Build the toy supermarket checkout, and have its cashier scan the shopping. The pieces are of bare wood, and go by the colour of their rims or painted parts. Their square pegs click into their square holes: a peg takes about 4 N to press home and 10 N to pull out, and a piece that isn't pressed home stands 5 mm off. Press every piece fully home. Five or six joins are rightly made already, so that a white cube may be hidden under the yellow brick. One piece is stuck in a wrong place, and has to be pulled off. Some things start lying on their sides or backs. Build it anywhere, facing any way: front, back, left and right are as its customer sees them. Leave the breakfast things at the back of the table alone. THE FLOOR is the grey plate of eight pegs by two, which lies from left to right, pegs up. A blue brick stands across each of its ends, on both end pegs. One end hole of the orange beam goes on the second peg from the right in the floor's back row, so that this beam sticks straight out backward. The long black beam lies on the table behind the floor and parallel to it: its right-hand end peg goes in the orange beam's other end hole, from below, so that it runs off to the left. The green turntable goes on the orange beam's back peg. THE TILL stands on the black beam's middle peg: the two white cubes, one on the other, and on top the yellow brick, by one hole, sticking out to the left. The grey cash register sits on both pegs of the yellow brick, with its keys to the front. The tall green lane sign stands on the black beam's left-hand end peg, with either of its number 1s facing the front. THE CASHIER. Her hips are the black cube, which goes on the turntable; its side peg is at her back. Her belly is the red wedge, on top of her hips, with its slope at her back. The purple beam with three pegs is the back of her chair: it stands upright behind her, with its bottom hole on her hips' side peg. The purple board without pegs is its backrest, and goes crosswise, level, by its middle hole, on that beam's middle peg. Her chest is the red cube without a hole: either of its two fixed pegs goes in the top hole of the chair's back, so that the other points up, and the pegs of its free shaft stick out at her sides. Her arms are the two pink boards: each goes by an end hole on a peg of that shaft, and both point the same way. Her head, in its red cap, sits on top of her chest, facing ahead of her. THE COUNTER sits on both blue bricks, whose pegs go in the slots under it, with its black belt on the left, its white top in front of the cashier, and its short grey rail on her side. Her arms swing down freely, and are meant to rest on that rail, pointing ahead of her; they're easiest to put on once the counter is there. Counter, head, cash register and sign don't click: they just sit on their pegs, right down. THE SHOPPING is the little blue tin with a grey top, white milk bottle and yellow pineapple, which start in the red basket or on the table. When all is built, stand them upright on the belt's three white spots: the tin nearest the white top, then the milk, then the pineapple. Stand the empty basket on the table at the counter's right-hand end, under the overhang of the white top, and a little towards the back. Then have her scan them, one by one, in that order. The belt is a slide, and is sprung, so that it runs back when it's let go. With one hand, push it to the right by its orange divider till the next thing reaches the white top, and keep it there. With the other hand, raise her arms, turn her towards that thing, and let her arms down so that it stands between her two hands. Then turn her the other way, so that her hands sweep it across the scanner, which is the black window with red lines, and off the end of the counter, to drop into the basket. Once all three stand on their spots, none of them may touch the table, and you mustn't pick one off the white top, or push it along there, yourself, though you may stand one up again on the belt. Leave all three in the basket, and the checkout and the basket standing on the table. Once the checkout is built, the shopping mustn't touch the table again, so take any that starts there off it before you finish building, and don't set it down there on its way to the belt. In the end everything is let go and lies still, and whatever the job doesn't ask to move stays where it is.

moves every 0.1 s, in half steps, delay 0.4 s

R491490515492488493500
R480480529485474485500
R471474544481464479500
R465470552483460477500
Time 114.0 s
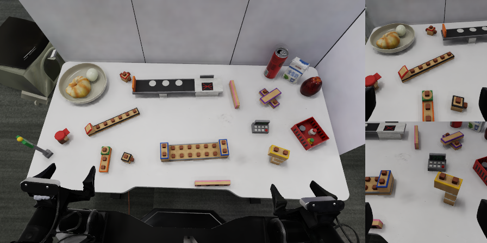C565 R571658276492554584600503508100 L424651288504545589600503494100

R461474556483460477494
R458478561483460479494
R452488563483460479495
R450494565485458479500
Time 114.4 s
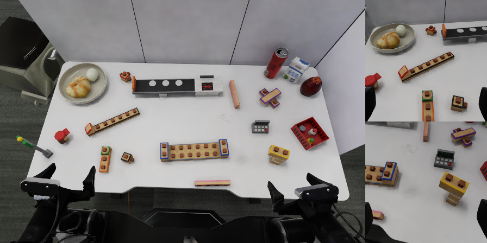C565 R568657281486563576598496521100 L424651288504545589600503494100

R444502566485458481500
R442508568485458481500
R438514566487458481495
R436520562487460483495
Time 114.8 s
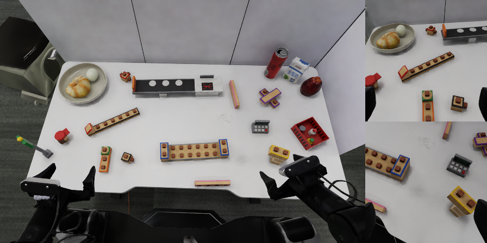C565 R561654290478574563589489544094 L424651288504545589600503494100

R453516545491470489500
R450520541493472488500
R445526543493468488500
R452520537495472490500
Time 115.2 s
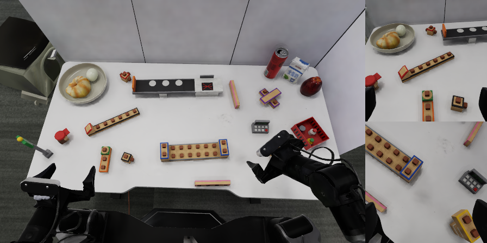C565 R552657300474583549574485565090 L424651288504545589600503494100

R450528537493472490500
R444536535491470491500
R446536533493472490500
R444542531493472490495
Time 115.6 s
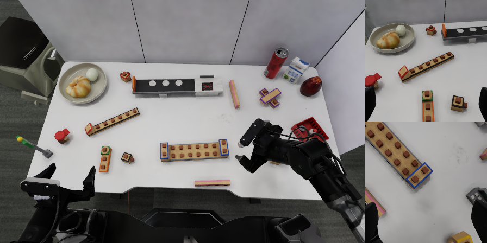C565 R544662306473588539561485578089 L424651288504545589600503494100

R442548530491470491495
R444548527491472491500
R443554521491472491500
R443558519491470491500
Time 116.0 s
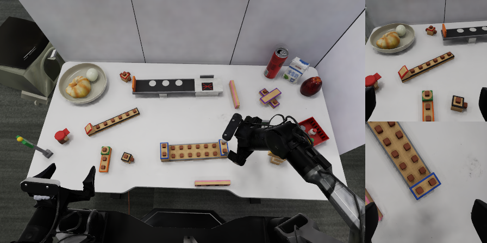C565 R536668312474592529547486587088 L424651288504545589600503494100

R443560518491470491500
R443564514492470493500
R444566509492472493500
R446566507492472493500
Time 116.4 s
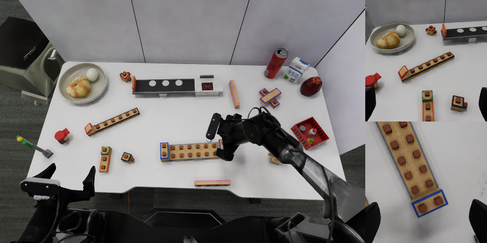C565 R528678315476595518531490594085 L424651288504545589600503494100

R460548504496480494500
R468542502496482496500
R472536502496484498500
R474534502496486498500
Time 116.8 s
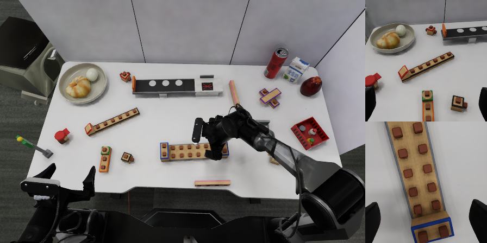C565 R519689317479597509515494599085 L424651288504545589600503494100

R476530499498488498500
R480524499498490498500
R482520499498492498500
R486516501498492498500
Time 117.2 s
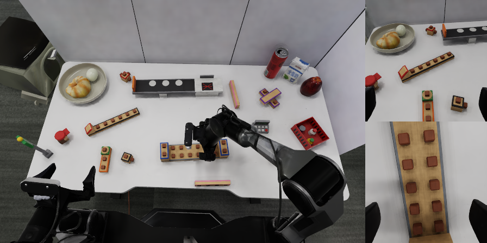C565 R515696317482598504505497600085 L424651288504545589600503494100

R486516501500492500500
R488516501500492500500
R488516501498494498500
R490510501
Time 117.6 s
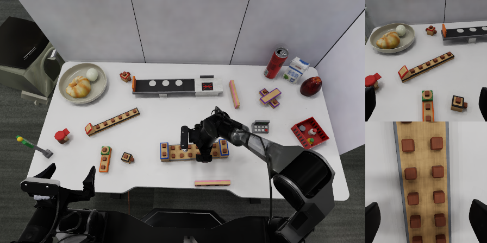C565 R512701316483599500499500600085 L424651288504545589600503494100

R492504500
R496502498
hold
hold
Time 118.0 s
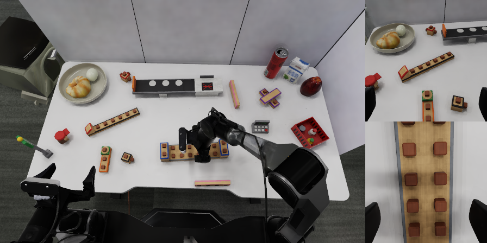C565 R510704316484599499496500600085 L424651288504545589600503494100

hold
hold
hold
hold
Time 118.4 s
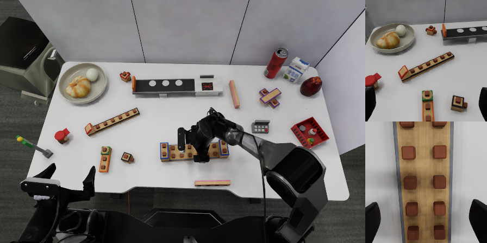C565 R510704316484599499496500600085 L424651288504545589600503494100

R498516500
R496528500
R496534500
R498526500
R500524498
R502524496
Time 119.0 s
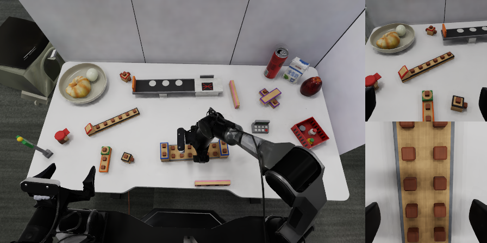C565 R510705316485599499495501600085 L424651288504545589600503494100

R502524494
R502524494
R500522494
R500524496
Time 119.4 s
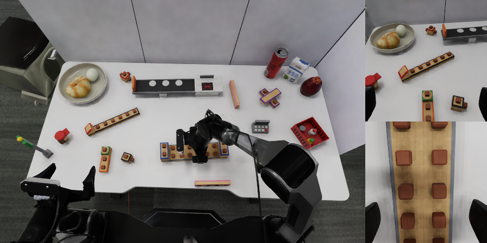C565 R509709317484599499495500600085 L424651288504545589600503494100

R502518496
R504512496
R504508494
R504506496
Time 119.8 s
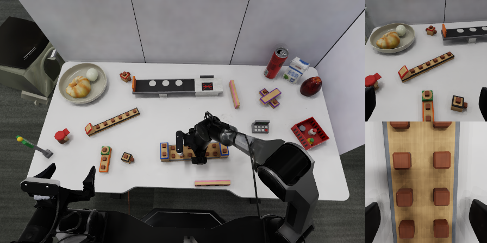C565 R508712317484599499495500600085 L424651288504545589600503494100

R504504496
R502502498500500500460
R502502498500500500460
R500500500500500500460
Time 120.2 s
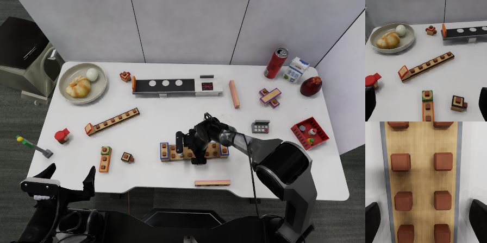C565 R508713317484599499495500600085 L424651288504545589600503494100

R500500500500500500460
R500500500500500500460
R500500500500500500460
hold
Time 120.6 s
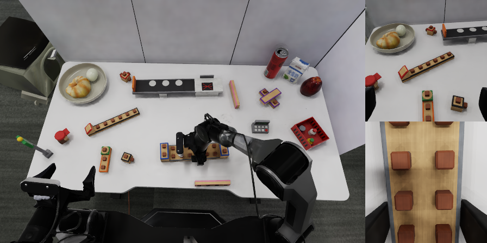C565 R508714316484599499495501600063 L424651288504545589600503494100

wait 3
R500478500
R500454500
R488458527500496500490
R475464554502494502490
R470476570504494502490
R483486553
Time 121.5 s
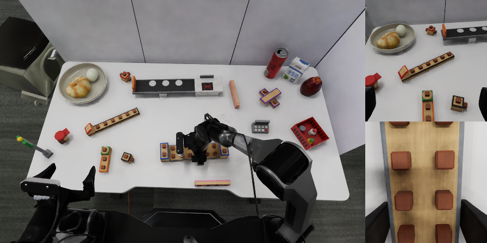C565 R509713316485599498495501600063 L424651288504545589600503494100

R491490545502496500490
R494490540
R493490545504496500490
R492488541504496500490
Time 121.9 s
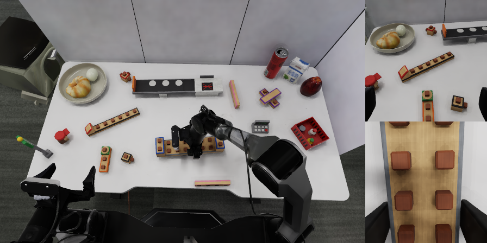C565 R504710322483599498492501600063 L424651288504545589600503494100

R494486536
R498486532
R500486530504498500490
R500486530
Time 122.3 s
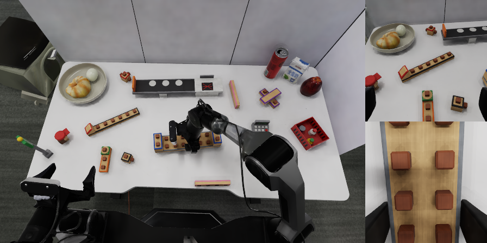C565 R502711327484599497490502600063 L424651288504545589600503494100

R498484532504496500490
R500484528
R503484522
R505484516
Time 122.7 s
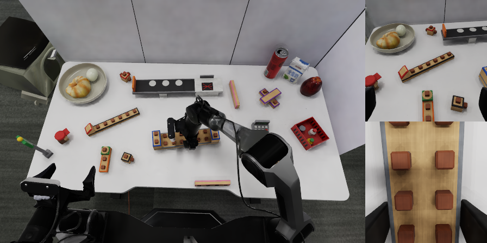C565 R500712330484599497489502599063 L424651288504545589600503494100

R505484514
R505482514
R505482514
R505484512
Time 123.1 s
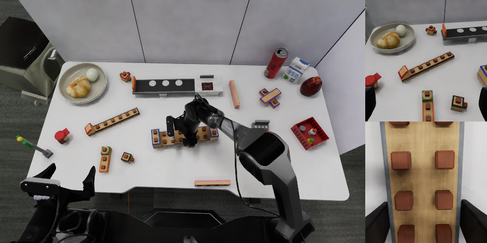C565 R500712332484599496487502599063 L424651288504545589600503494100

R503488510
R500490506
R498492502
R498494500
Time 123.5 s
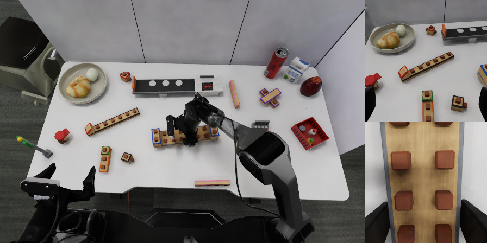C565 R500712333484599497487501599063 L424651288504545589600503494100

R498496500
hold
hold
hold
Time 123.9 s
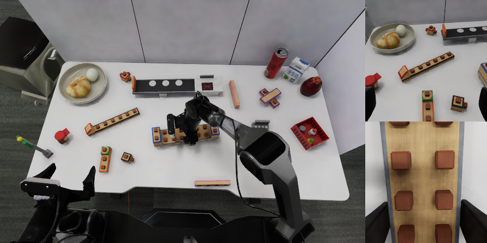C565 R501711334484599497487501599063 L424651288504545589600503494100

R500508500
R500516500498500498490
R500520500
R500524500
R500524500
R500522500
R500518500
R500516500
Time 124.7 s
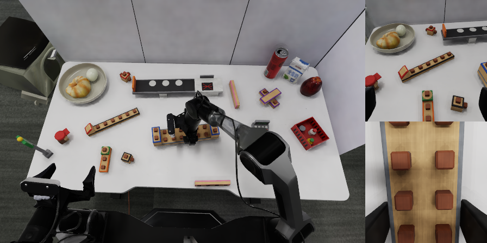C565 R500711334484599497487501599063 L424651288504545589600503494100

R500514500
R500514500
R500512500500500500515
R500508500500500500515
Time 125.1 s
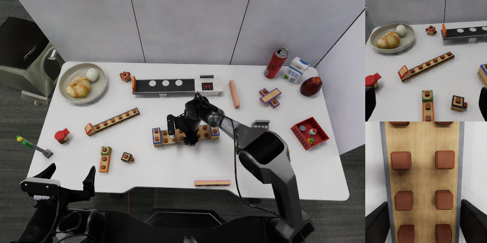C565 R501712333485599496487502599063 L424651288504545589600503494100

R502504500500500500512
R502504498
R502504496
R502504496
